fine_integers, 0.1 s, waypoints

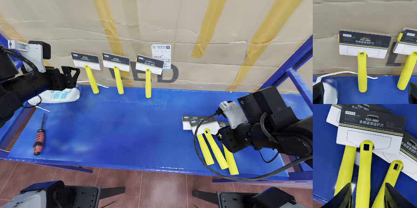R 206 -215 113, 31 15 -94, 42 -91 -1, 36. L 376 332 232, 89 -5 -45, -5 -100 1, 90. Camera 55 1 550, 52 3 -85, 3 -100 -1
20593,-21543,11330,-29461,-6429,-5226,3565,37588,33216,23173,26427,-635,16281,9005

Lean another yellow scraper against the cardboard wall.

20636,-21355,10733,-29551,-6090,-5554,3515,33835,34067,26172,27829,-287,14108,9576
